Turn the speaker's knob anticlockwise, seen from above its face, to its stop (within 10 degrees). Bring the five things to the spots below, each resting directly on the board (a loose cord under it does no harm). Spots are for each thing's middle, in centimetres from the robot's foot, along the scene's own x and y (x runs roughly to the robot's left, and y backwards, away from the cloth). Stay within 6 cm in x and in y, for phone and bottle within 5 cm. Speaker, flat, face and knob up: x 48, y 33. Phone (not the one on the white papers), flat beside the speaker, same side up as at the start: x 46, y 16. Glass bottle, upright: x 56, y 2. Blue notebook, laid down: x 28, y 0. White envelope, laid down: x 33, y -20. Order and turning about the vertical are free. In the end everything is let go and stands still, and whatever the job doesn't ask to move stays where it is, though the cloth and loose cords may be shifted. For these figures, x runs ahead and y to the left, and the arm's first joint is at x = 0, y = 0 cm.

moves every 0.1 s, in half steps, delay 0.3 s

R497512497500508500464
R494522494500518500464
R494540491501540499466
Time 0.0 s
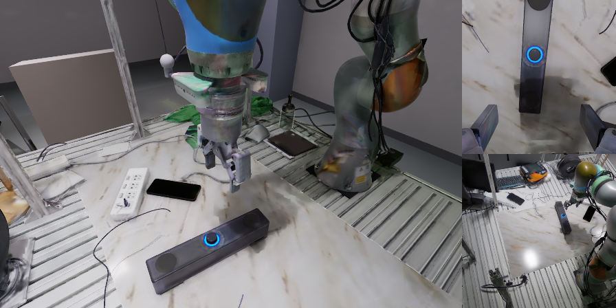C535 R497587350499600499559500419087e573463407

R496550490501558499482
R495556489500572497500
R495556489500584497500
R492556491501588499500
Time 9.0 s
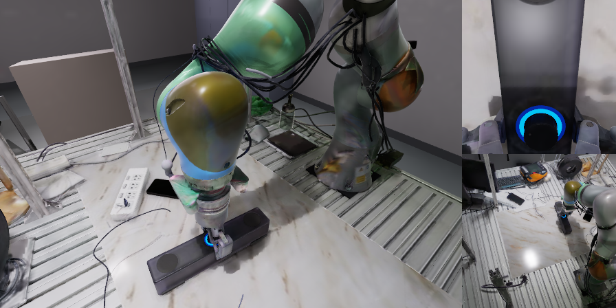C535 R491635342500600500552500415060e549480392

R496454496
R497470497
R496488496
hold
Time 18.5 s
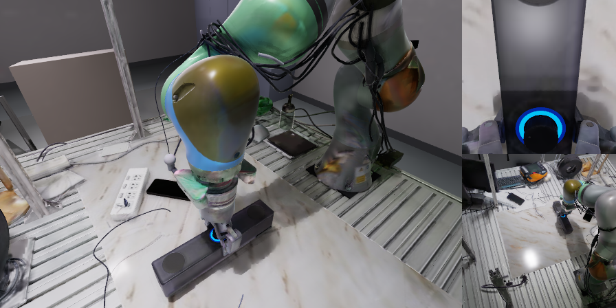C535 R495629340500600500560500420060e552477393

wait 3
R513496490
R527490482
R556480463500496500490
R576472449500492500490
R599462432500488500490
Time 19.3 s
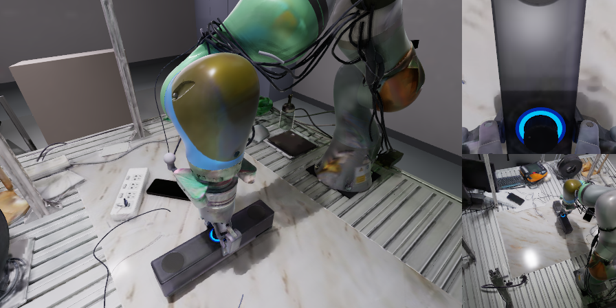C535 R495628339500600500559500419060e553476393

R609454425500486500490
R616468418500484500490
R616486416499482501490
R620508417500482500490
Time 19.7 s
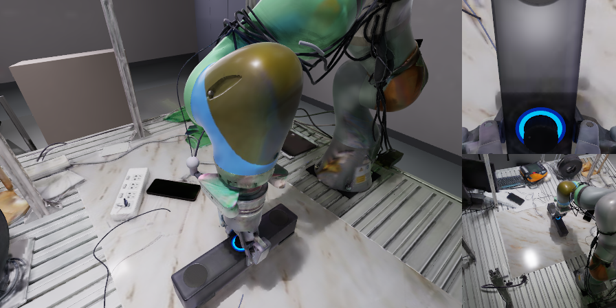C535 R511623329500600500562500422060e560473391

R619520416500484500490
R617532417500484500490
R614538420500486500490
R597546434503490500490
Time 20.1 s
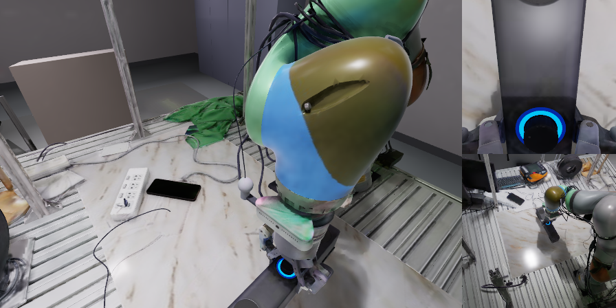C535 R533620313500600499570499428060e568471386

R579550446503492500490
R546552470
R521550488
R504538501
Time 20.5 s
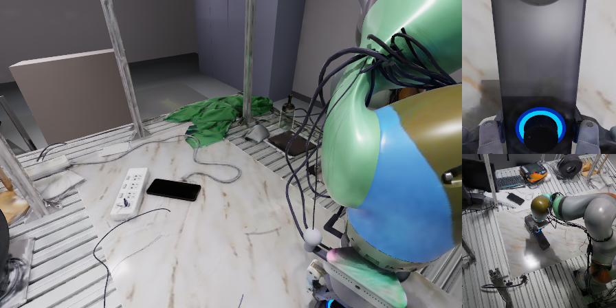C535 R552627298500600499574500433060e572475376

R503528503
R501516504
R501510504
R500506503
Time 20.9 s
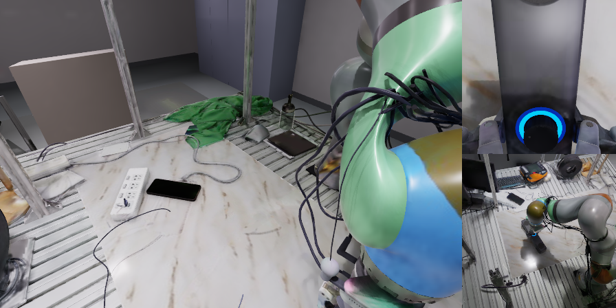C535 R557634295500600499575500434060e572479370

R500504503
R500504503
hold
R501502501500500500527
R501500501500500500527
R501500501500500500527
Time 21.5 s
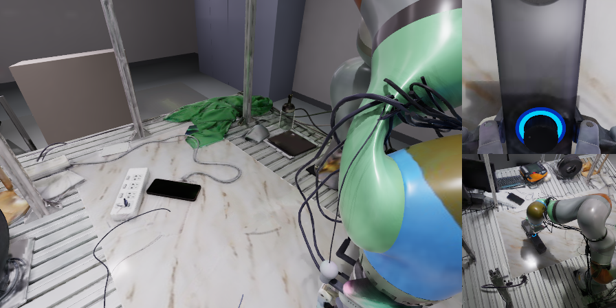C535 R557636295500600500575500434060e572480369

R500500500500500500521
R500500500500500500508
hold
hold
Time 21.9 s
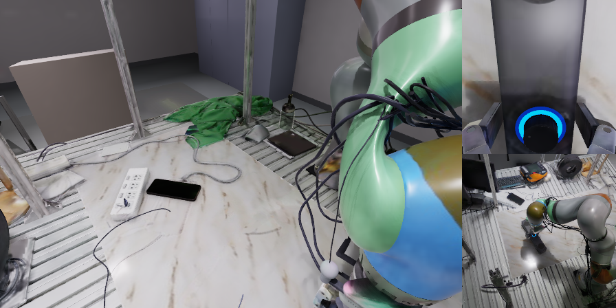C535 R557636296500600500575500434083e572480369

R500484500
R500466500
R496442501
R492426500
R467432521497506500500
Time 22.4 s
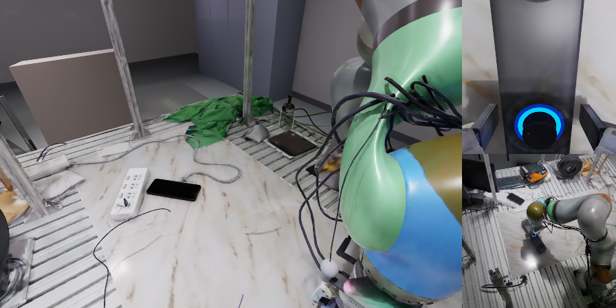C535 R557635296500600500575500434087e572479370

R448444539497508500500
R421460574500516500500
R405468589500522500500
R394476603500528500500
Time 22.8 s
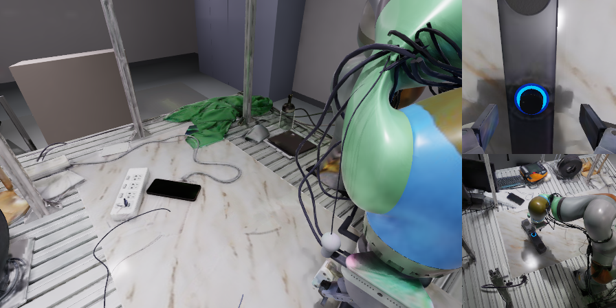C535 R554623299500600500575500434087e574474377

R392482604500532500500
R392486604499534501500
R394490603499536501500
R395494604500538500500
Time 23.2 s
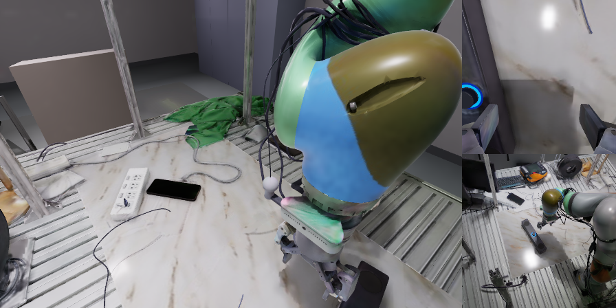C535 R536618316500600500564500423087e572469388

R395498604500538500500
R395504604500538500500
R395506604500538500500
R394512603500540500500
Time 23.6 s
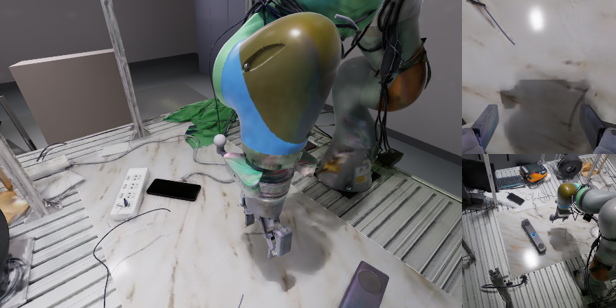C535 R516616336500600499544500410087e569467396

R395518604500540500500
R397526606500538500500
R397530603500536500500
R398534602501532499500
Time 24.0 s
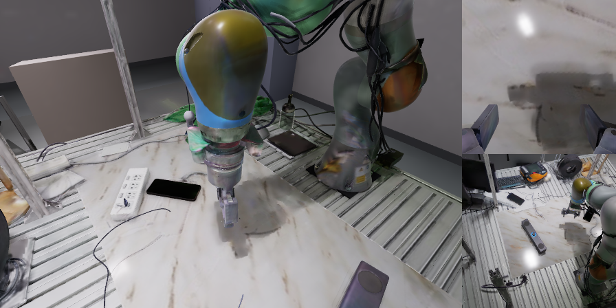C535 R496618356499600499519499402087e563469400

R398538602501530499500
R401542602500528500500
R401544602500526500500
R411540592501518499500
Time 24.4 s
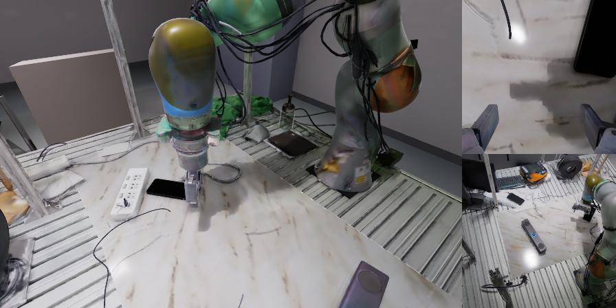C535 R475623375499600500496500400087e552474403

R422536581500510497500
R445526556
R461518540
R481508518
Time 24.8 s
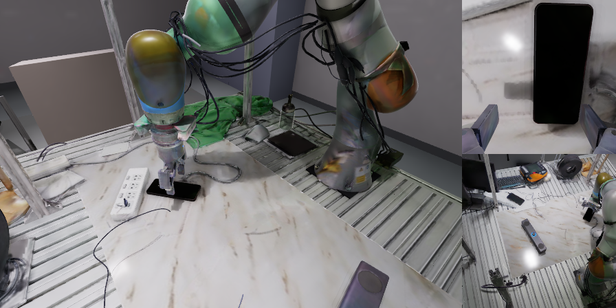C535 R457630393499600500482500402087e539482406

R493504507
hold
hold
hold
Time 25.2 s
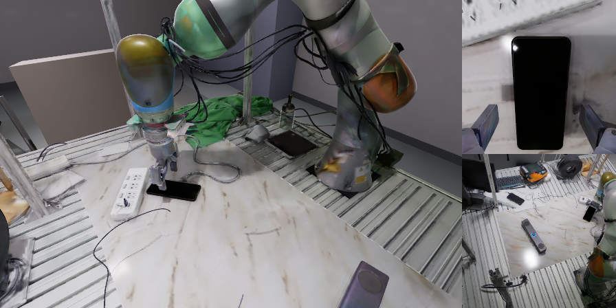C535 R451633400500600500481500402087e533487409

R500514500
R500530500
R503542500
R506546500
R506538500
R504530499
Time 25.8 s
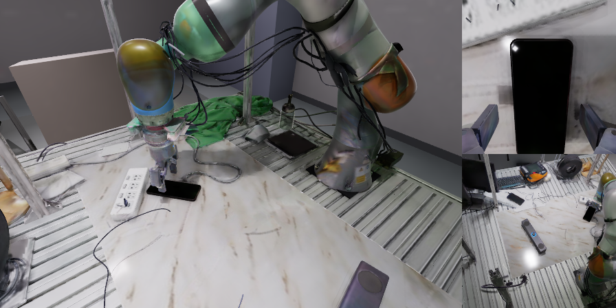C535 R450636400499600500480500402087e532489409

R503516500500500500460
R503506500500500500460
R501502499500500500460
R501500499500500500460
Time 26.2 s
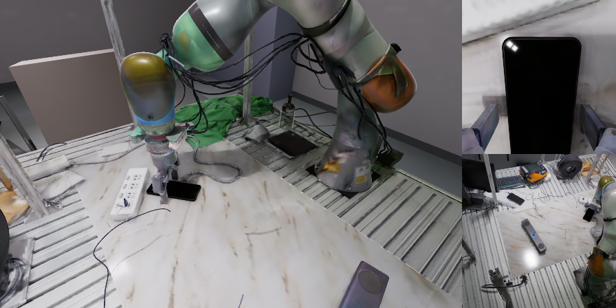C535 R450642400500600500480500402086e530491408

R501500499500500500460
R501500499500500500460
R501484499
R501470499
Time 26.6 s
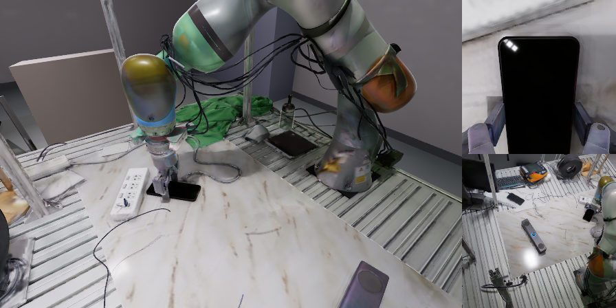C535 R451643400500600500480500402073e530492408

R497454500
R494446500
R492462500
R492482500
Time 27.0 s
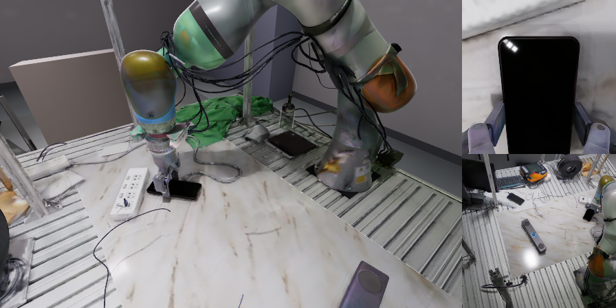C535 R452640400501600500480500402073e531490409

R497496500
hold
hold
hold
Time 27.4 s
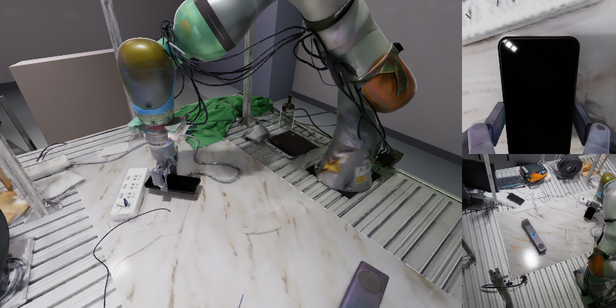C535 R451634399500600500480500402073e533487409

R513492490
R527488479500498500490
R556480457500488500490
R576472443500482500490
R599462421499470501490
R610456413499462501490
R617460403500456500490
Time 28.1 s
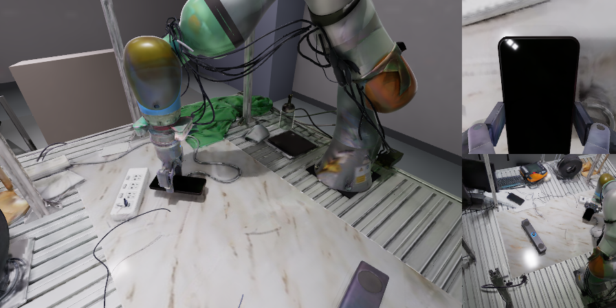C535 R458632395500600500484500401073e538483407

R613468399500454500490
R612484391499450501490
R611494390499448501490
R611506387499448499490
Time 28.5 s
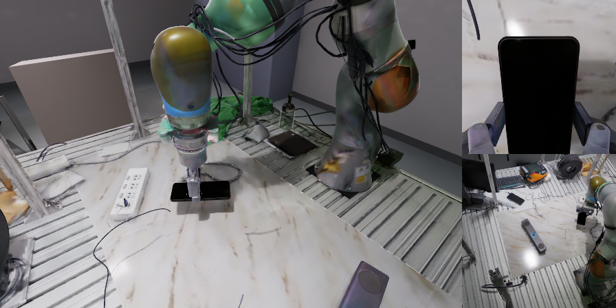C535 R479625378500600500511500401073e552473405

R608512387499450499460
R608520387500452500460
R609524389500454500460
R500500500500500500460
